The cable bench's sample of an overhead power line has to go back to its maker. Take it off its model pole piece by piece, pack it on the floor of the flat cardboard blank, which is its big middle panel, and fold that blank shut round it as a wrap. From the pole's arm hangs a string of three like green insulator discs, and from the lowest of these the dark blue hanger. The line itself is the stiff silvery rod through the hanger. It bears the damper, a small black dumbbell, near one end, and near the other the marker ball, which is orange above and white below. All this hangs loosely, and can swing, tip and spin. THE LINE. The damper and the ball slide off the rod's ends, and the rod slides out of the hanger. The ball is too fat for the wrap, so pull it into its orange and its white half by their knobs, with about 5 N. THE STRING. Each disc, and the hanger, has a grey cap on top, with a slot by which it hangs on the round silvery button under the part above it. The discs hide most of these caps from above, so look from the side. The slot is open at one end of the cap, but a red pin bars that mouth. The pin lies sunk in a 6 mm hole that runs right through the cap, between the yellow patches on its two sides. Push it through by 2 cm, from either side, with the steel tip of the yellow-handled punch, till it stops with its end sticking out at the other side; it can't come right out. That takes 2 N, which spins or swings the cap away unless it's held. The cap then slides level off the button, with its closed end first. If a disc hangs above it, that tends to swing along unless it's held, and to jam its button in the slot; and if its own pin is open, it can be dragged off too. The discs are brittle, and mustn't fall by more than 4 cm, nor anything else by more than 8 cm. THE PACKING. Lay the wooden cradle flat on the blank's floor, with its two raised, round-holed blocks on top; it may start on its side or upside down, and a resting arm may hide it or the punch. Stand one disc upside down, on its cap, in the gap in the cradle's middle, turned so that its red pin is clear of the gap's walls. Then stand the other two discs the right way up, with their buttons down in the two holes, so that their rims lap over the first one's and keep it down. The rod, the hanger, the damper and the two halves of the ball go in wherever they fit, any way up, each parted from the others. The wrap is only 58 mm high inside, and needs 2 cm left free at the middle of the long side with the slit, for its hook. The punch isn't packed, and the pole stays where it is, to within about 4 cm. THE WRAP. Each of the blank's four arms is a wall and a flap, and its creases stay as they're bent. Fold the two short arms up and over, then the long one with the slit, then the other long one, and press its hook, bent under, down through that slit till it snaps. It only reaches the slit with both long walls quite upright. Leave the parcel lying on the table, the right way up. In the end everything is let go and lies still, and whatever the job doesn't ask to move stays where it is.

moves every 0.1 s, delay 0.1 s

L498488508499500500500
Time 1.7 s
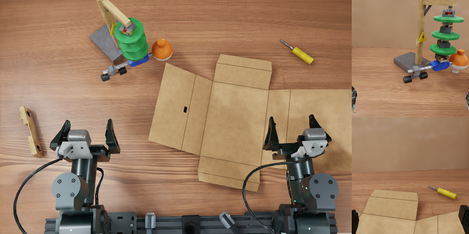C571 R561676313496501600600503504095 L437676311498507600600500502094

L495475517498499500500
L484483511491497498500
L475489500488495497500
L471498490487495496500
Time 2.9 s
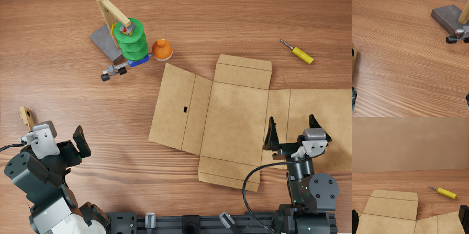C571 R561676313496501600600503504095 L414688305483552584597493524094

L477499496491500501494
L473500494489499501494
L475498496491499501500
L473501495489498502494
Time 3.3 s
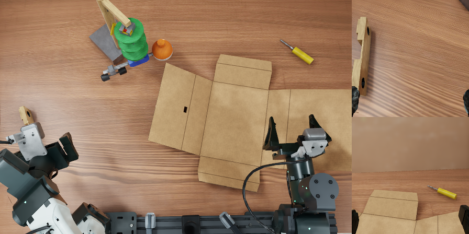C571 R561676313496501600600503504095 L406693301482566573595492530089

L468503493487497502494
L470500495489497503500
L469502493489496503495
L470502493489496502495
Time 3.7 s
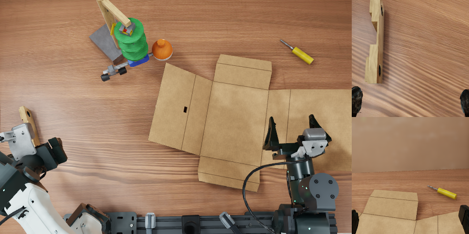C571 R561676313496501600600503504095 L399698298483578561594493534083

L468502493489495502500
L476499496492497503500
L480499499495498504500
L482500502497498503500
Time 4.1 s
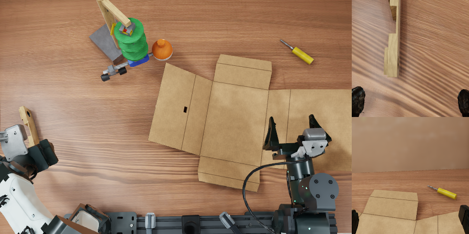C571 R561676313496501600600503504095 L393701295483584551592496538079

L482501504497498503500
L483499505498498503500
L483497506499498504500
L484496506500499504500
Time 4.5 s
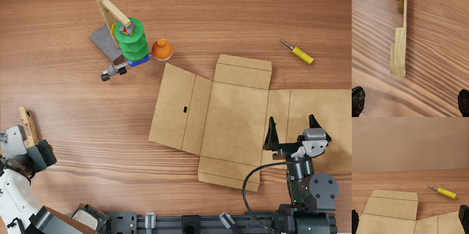C571 R561676313496501600600503504095 L390705295483587546592497540079

L485496506500499503500
L486497507500499503500
L486495507501499503500
L488492507501499503500
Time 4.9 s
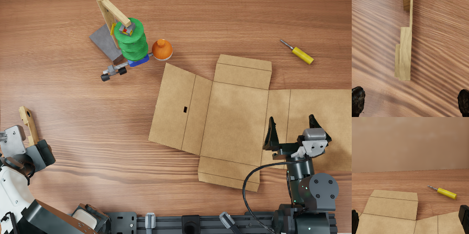C571 R561676313496501600600503504095 L389708295483588544591498541079

L490490507502500503500
L490490507502500504500
L491491506502500503500
L491491506502500503500
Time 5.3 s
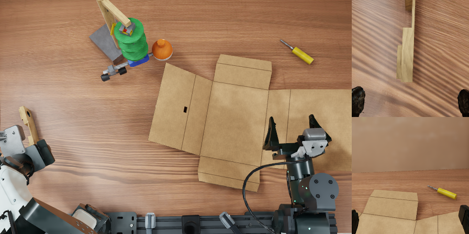C571 R561676313496501600600503504095 L388708295482588543591498541079

L491491506502500503500
L491491506502500503500
L491491506502500503500
L493492505502500503500
L495495503
L498498502
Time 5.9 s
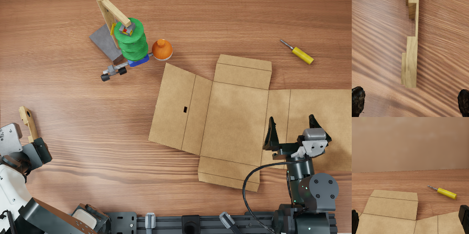C571 R561676313496501600600503504095 L386706296480587544591500541079

L498498501
L499498501
L499498501
L499498501
L499498501
L499498501
L499498501
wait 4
L498506504499500500500
L496513507
L496520508
